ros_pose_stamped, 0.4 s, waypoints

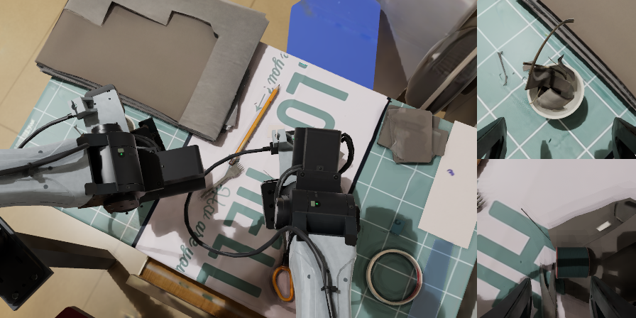R 386 11 54, 16 21 -97, 78 -63 -1, 42. L 262 253 90, 24 53 -81, 91 -41 0, 74. Camera 239 -16 826, 17 16 -97, 69 -73 0
right_pose: {position: {x: 0.3856, y: 0.0107, z: 0.0537}, orientation: {x: -0.894, y: -0.427, z: -0.118, w: 0.060}}
right_gripper: {position: 0.0419}
left_pose: {position: {x: 0.2621, y: 0.2531, z: 0.0901}, orientation: {x: -0.799, y: -0.519, z: -0.255, w: 0.165}}
left_gripper: {position: 0.0740}

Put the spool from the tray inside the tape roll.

right_pose: {position: {x: 0.3940, y: 0.0055, z: 0.0368}, orientation: {x: -0.898, y: -0.418, z: -0.120, w: 0.059}}
right_gripper: {position: 0.0409}
left_gripper: {position: 0.0737}
